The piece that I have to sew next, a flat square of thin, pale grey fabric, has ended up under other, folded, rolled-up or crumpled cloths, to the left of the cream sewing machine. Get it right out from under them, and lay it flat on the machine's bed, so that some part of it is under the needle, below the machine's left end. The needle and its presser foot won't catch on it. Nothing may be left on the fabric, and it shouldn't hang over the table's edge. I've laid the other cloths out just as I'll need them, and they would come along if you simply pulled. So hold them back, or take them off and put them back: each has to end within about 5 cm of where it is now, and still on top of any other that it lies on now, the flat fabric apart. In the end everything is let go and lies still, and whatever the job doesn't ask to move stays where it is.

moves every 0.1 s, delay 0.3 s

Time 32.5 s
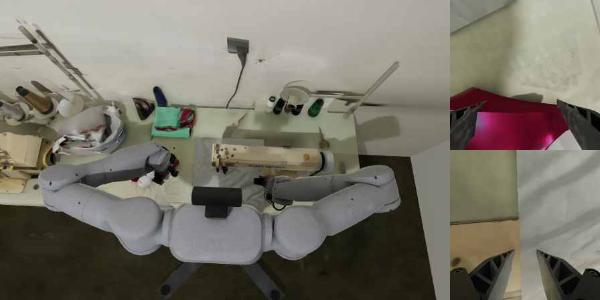C572 R539801316482591538402479503025e603686284 L428796319499600499455499411083e377688283

R500500500500500500515 L504486501
R500500500500500500508 L505484501
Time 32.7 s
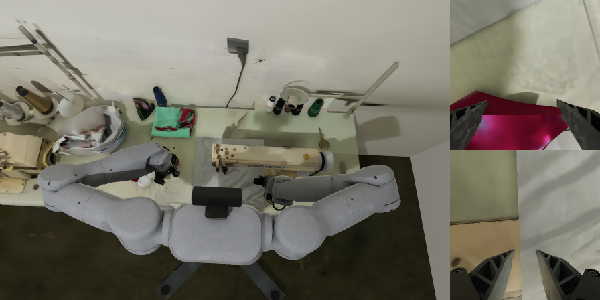C572 R539801316482591538402479503025e603686284 L430794318499600499455499411083e377687283

L505484501
L505484501
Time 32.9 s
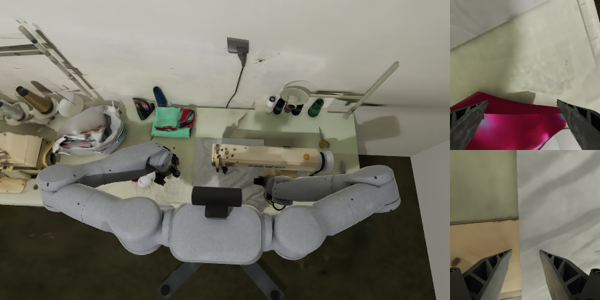C572 R539801316482591538402479503035e603686284 L431792318499600499455498411083e377687283

L504490502
R501482495499500500516 L504479502
